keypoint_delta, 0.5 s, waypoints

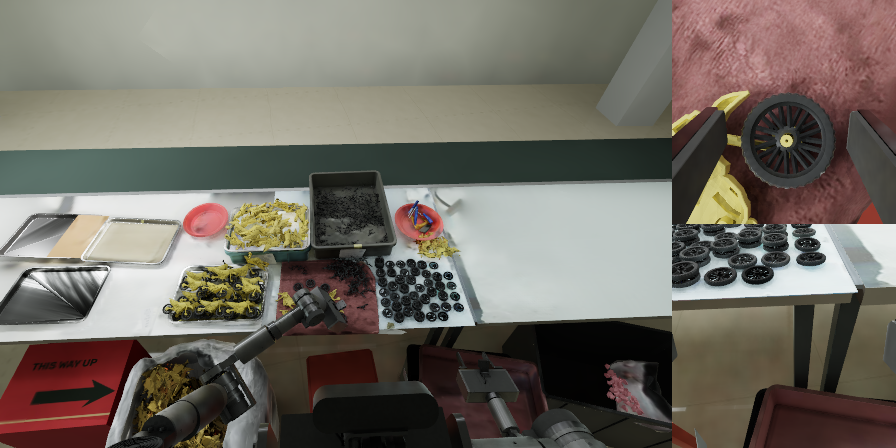R 459 1138 490, -3 37 93, 100 3 2, 80. L 32 1183 661, 42 87 27, 49 4 -87, 47. Camera 1214, 1 72 69, 100 -1 0

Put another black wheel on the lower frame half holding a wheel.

R500500500500500500500500500 L482478515501501502487501508
